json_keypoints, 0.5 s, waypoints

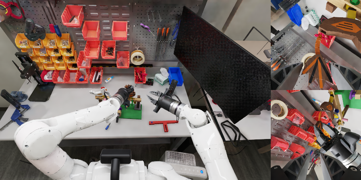R 403 -158 405, 67 70 -26, -72 50 -48, 18. L 528 -39 313, 86 -36 -36, 5 76 -65, 44. Camera -81 -61 1046, 62 -2 -78, 0 -100 3
{"right": {"points": [322.8, -241.5, 436.3, 416.4, -167.5, 413.7, 389.1, -148.3, 395.4]}, "left": {"points": [424.9, 4.9, 356.5, 529.3, -14.3, 292.0, 526.3, -63.1, 333.5]}}

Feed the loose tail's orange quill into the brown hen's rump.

{"right": {"points": [322.8, -241.5, 436.4, 416.9, -167.9, 413.9, 388.8, -148.1, 395.0]}, "left": {"points": [423.0, -14.4, 359.2, 526.5, -39.6, 303.1, 526.0, -56.7, 313.5]}}
